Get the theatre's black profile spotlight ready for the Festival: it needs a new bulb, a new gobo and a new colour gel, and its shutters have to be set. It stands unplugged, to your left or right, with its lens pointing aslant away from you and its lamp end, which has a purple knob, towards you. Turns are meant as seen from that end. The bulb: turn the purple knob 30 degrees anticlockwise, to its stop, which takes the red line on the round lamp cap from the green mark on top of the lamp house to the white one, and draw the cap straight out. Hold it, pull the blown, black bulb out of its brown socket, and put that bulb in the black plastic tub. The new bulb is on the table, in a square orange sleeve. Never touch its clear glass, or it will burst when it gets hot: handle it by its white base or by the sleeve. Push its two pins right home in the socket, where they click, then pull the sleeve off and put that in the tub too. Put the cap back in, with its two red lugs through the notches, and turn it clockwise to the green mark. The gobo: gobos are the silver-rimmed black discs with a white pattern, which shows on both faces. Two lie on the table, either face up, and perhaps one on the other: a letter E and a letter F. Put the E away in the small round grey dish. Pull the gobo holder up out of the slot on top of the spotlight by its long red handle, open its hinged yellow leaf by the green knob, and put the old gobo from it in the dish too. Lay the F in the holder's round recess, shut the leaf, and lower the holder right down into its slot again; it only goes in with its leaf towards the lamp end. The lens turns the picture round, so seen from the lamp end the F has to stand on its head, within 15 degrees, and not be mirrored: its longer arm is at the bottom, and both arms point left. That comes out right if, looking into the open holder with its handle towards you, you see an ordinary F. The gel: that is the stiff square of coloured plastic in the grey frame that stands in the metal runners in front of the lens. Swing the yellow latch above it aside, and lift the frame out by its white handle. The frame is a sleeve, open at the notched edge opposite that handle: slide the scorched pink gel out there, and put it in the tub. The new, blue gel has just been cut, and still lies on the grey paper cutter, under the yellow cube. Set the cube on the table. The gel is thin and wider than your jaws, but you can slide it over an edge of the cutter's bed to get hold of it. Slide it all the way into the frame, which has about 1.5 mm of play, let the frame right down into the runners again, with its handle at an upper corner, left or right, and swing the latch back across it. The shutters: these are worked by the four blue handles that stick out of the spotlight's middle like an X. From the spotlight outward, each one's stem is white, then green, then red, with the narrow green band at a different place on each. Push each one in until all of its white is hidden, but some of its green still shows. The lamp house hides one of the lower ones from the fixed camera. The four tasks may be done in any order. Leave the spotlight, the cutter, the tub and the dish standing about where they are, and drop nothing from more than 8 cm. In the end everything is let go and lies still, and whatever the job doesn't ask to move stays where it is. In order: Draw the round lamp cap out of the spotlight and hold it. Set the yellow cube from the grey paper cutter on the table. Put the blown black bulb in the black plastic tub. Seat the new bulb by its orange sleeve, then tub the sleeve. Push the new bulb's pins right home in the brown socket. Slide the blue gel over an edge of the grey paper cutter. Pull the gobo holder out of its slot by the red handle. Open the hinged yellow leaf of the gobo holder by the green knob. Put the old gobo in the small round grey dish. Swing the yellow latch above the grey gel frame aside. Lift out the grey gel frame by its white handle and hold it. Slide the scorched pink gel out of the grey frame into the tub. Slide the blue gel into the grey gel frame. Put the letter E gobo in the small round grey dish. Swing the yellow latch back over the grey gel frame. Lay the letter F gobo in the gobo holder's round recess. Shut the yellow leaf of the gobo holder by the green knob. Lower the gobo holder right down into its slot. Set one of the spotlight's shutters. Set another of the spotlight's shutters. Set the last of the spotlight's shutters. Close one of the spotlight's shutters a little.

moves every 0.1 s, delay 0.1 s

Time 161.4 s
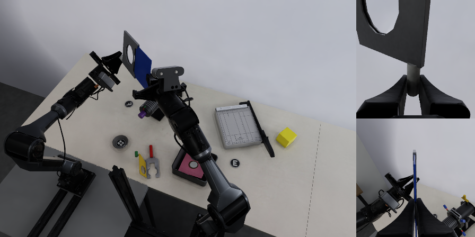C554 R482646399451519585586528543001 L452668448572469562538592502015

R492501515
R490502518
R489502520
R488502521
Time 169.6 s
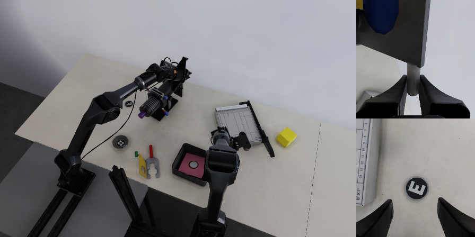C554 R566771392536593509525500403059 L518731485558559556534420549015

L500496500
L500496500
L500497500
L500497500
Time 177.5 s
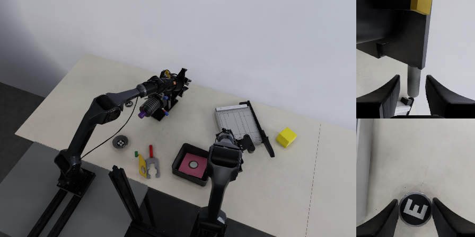C554 R572777392536593508524500403045 L517748484559558557534419547034

L501496493
L503494488
L510486480502502501500
L519477473506505502500
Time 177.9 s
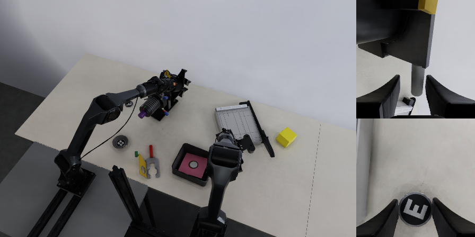C554 R572777392536593508524500403044 L517748483558559557535419548034

L530469476517511509500
L536465482526516516500
L527465493533516523500
L515470499536515529500
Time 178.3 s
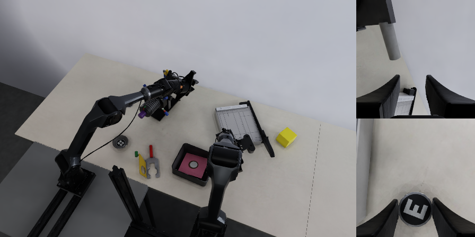C554 R572777392536593508524500403044 L526739476560554560548416527034

L491481507534511536500
L473487512532507540500
L451492516528504543500
L436492519526501544500
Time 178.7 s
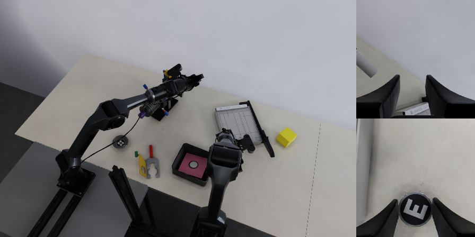C554 R572777392536593508524500403044 L524734477549551571578438490034

L424494521521499543500
L418496523518497541500
L427498522512496533500
L439499518509495525500
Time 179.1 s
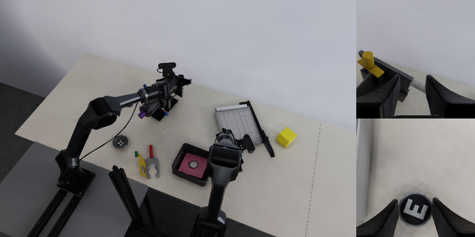C554 R572777392536593508524500403045 L502733483527551581596483479034

L464497511505497514500
L482495505503498506500
L492494502
L495494502
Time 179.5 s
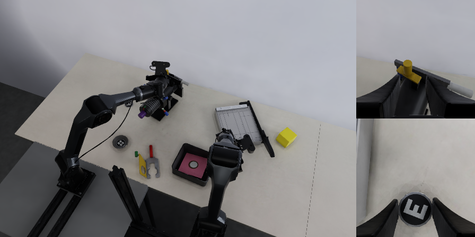C554 R572777392536593508524500403045 L492734486517551584598499480034

L496495502
L496495502
L496496502
L497497501
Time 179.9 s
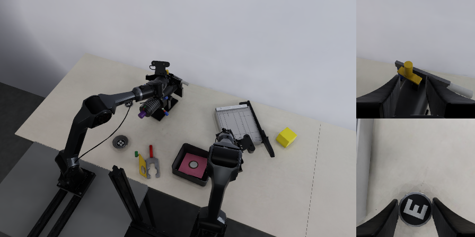C554 R572777392536593508524500403045 L491733486517550585598500480034

L498499501
hold
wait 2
L500502504500500501494
L500504509500500501494
